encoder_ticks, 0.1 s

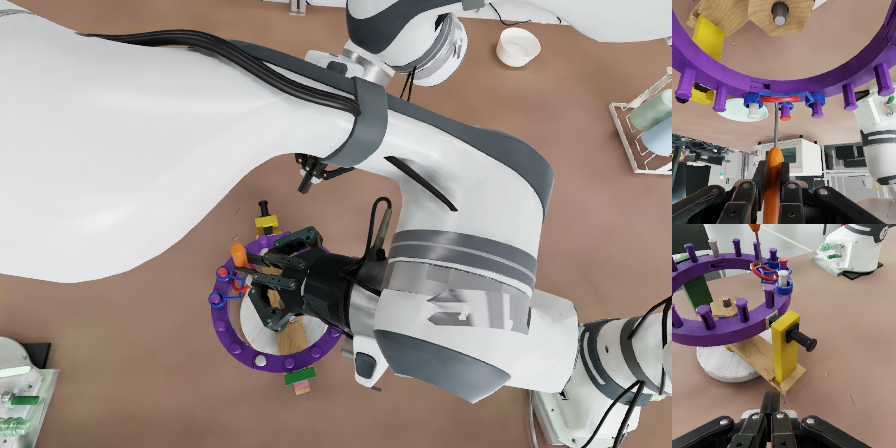R joints 15 30 31 -109 38 119 -125, 302 -7 154, -61 43 -66, 57 82 1, 3. L joints -58 42 -44 -81 40 53 11, 127 70 256, 34 79 -51, -92 39 0, 16. Camera -3 7 706, 38 -11 -92, -4 -99 10
2224,2385,2398,807,2479,3404,628,3,1391,2531,1550,1126,2503,2647,2168,16

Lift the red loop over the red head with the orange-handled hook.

2224,2385,2398,807,2479,3404,628,2,1372,2560,1561,1161,2507,2636,2160,0
